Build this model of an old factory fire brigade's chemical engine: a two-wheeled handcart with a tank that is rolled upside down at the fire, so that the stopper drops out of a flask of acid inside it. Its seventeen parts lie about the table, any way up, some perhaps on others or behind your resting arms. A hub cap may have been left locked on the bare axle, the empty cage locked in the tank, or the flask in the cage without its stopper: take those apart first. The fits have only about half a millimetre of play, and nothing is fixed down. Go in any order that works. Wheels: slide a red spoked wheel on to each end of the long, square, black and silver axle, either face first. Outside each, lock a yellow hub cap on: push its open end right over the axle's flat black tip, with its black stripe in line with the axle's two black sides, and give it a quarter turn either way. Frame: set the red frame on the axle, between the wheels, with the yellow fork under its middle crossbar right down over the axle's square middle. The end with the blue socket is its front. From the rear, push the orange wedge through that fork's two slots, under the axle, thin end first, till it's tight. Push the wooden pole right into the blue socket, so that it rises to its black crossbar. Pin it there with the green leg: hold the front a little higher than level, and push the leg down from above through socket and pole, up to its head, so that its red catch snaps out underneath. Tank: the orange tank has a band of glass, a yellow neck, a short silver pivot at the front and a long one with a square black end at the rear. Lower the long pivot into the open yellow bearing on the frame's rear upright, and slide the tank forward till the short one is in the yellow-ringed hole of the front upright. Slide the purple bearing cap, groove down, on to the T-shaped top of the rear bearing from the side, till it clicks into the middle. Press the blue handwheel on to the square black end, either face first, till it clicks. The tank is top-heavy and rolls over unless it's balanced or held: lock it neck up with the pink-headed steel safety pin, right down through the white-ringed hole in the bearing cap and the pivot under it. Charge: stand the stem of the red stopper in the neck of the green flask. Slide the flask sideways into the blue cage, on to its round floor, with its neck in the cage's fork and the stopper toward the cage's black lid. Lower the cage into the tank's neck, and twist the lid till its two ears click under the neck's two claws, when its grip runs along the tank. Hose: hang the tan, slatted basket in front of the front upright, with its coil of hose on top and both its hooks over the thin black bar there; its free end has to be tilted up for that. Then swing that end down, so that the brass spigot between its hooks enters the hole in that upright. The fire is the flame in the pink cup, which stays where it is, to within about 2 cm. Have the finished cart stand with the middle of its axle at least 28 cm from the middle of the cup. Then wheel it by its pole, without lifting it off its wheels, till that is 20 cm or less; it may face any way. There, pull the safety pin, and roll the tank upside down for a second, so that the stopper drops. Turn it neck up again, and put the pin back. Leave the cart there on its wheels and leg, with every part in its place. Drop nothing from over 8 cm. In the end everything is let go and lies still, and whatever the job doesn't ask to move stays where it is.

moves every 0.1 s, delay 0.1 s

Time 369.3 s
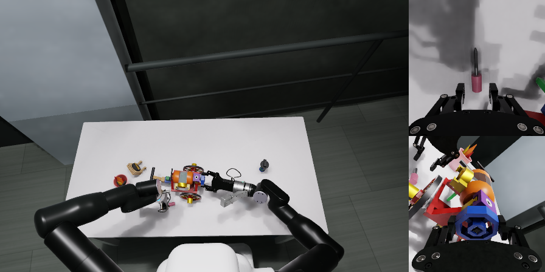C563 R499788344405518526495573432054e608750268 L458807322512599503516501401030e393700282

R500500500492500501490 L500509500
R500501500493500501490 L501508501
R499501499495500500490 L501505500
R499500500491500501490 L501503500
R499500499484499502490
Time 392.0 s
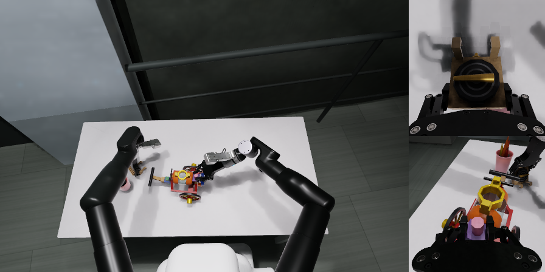C563 R492777345417550475529500404025e595721302 L413810364481597486440500580060e418711301

L499501500500500500485
L499501500500500500485
hold
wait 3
R504496501 L500495500
R507492502 L500489500
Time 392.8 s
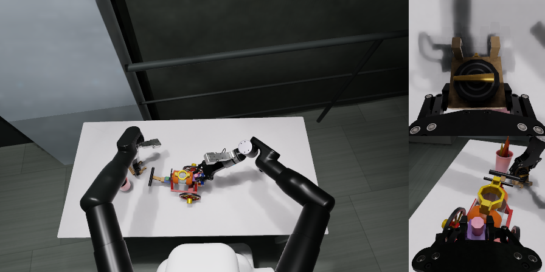C563 R492777345417550475529500404025e596721301 L413810364481597486441500581060e418710301

R514485504 L501476500
R518481505500502500500 L501466501500501500490
R520487506500506499500 L507462500501505499490
R519494504500509499500 L511463497501508498490
R516498502499508499500 L512468496501508498490
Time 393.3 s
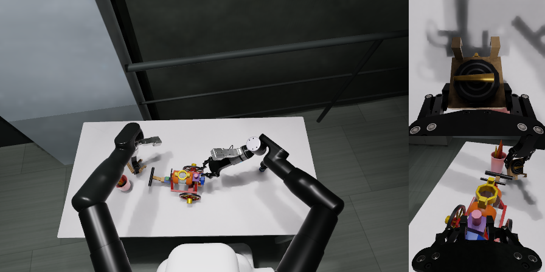C563 R500770348416551482521500402025e602718298 L416796362482597486446502584060e414701299

R516502501499509499500 L515470495501510498490
R517505502499512499500 L519469492501512497490
R518506500498512499500 L519469493501512497490
R519506500498512498500 L520470493502512497490
R520506501498514498500 L523470491502514497490
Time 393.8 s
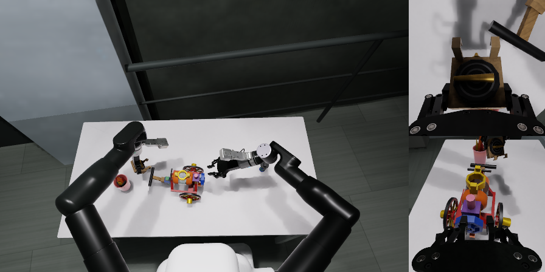C563 R508771349415553498501498400025e612716289 L425783358484598491463503593060e410690294

R517505501498512499500 L520475493501512497490
R518506500498512499500 L522477492501513497490
R521507501498515498500 L525477490502515497490
R516506499498510498500 L519482493502511497490e500481492
R517506499498511499500 L520485493502512498490e501482492
